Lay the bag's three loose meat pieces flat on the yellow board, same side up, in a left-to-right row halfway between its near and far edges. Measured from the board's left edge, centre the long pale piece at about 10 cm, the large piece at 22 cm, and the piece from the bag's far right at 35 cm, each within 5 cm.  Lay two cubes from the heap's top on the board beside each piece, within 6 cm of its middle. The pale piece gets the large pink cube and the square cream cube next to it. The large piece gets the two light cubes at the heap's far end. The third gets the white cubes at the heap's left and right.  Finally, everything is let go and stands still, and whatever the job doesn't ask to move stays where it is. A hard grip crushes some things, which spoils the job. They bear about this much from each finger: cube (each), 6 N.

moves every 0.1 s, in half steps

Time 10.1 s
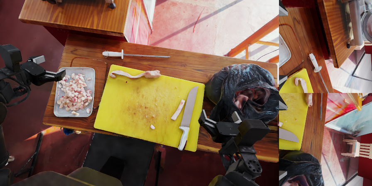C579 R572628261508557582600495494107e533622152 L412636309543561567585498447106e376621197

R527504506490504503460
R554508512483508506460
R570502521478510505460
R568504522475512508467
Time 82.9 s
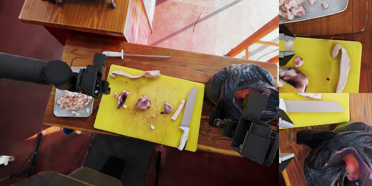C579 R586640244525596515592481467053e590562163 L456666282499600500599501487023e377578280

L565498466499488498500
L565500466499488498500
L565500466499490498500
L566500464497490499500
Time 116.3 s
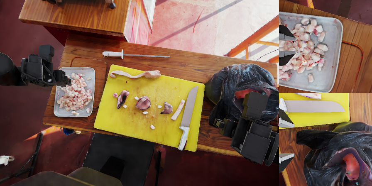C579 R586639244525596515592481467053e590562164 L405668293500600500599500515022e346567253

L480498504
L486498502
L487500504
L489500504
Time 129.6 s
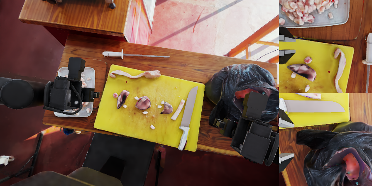C579 R586639244525596515592481467054e590562164 L448652276516598515599485491017e357576265

L482498497
L486498496
L486498496
L486498496
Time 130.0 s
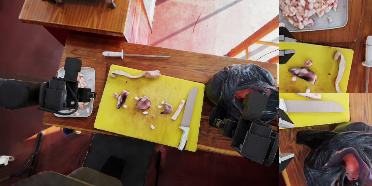C579 R586639244525596515592481467054e590562164 L445652276516597516598486490017e354574263

L489498497501502502500
L492498496
L494498496
L494500496
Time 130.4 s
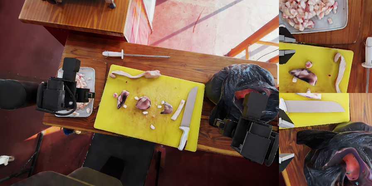C579 R586639244525596515592481467054e590562164 L444652276516597516598486489017e353573262

L497500497
L499500496
L499500496
L499500496
hold
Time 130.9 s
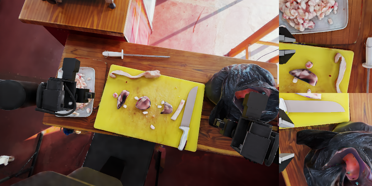C579 R586639244525596515592481467054e590562164 L443652276515597516598486489017e353573262

hold
hold
hold
hold
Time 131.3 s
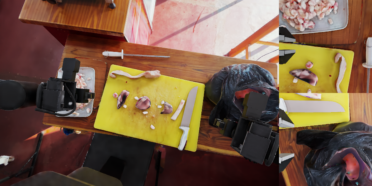C579 R586639244525596515592481467054e590562164 L443652275515597516598486489017e353573262

hold
hold
hold
hold
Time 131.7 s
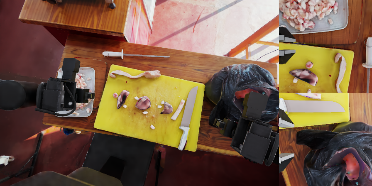C579 R586639244525596515592481467054e590562164 L443652275515597516598486489017e353573262

hold
hold
hold
hold
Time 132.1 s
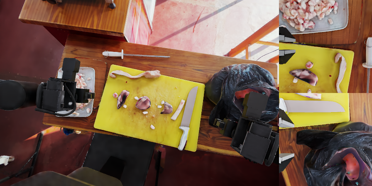C579 R586639244525596515592481467054e590562164 L443652275515597516598486489017e353573262

done
